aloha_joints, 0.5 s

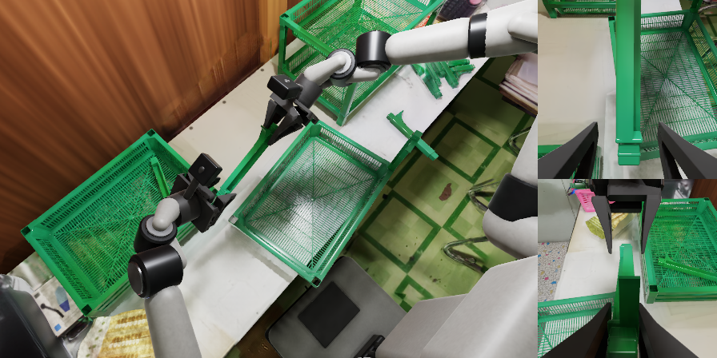R joints 41 150 57 -111 102 -14 -53, 466 -37 292, -3 88 -47, 100 3 0, 20. L joints -12 46 -5 -123 12 31 -79, 463 91 235, 2 -80 -60, -100 -3 0, 47. Camera 216 195 861, 29 -27 -92, -68 -73 0
[-0.214, 0.795, -0.093, -2.151, 0.208, 0.538, -1.383, 0.52, 0.712, 2.610, 0.987, -1.938, 1.779, -0.253, -0.931, 0.22]

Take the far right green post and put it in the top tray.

[-0.232, 0.803, -0.131, -2.143, 0.214, 0.533, -1.351, 0.49, 0.712, 2.610, 0.987, -1.938, 1.779, -0.253, -0.931, 0.00]
